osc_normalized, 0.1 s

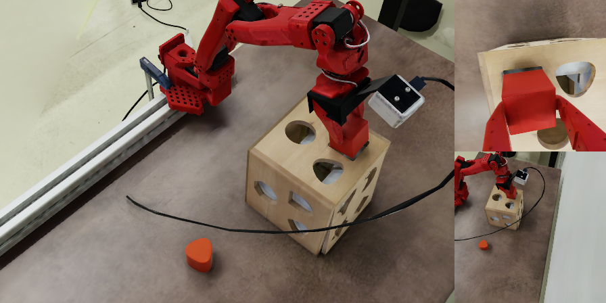R 257 15 175, 28 0 -96, 3 -100 1, 37. Camera 433 -380 696, -41 41 -82, 71 70 0

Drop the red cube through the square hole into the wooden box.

[0.000, 0.003, -0.003, 0.000, 0.000, 0.000, 1.00]
